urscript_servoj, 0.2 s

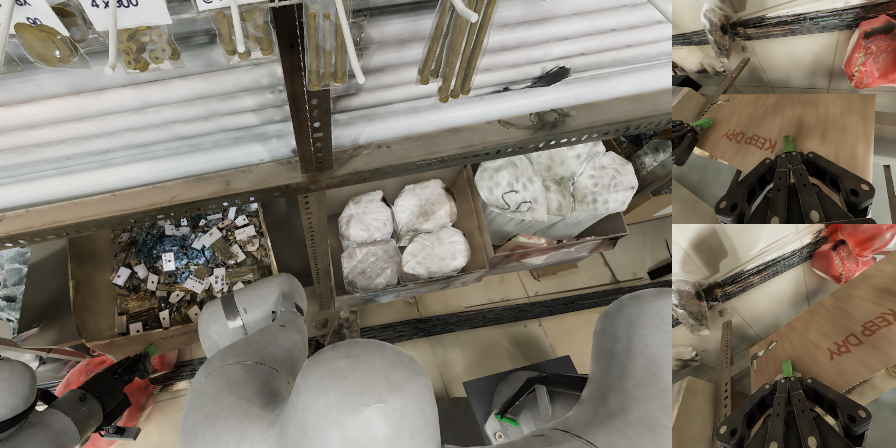R joints -88 -70 145 -97 -108 185 31, 311 164 115, 49 17 -85, 22 92 31, 0. L joints -78 -79 145 -134 -128 175 38, 297 394 116, 61 -40 -68, 16 91 -39, 0. Camera 100 -10 1002, 43 -10 -90, -22 -98 0
servoj([-1.5362, -1.2286, 2.5321, -1.6888, -1.8806, 3.2301, 0.5426]) # right
rq_move(255) # right
servoj([-1.3537, -1.3837, 2.5244, -2.3330, -2.2410, 3.0459, 0.6686]) # left
rq_move(254) # left

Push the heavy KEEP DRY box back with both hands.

servoj([-1.6008, -1.2119, 2.5575, -1.6596, -1.9581, 3.1941, 0.5645]) # right
servoj([-1.4130, -1.3592, 2.5090, -2.3303, -2.3073, 2.9754, 0.6934]) # left
rq_move(255) # left
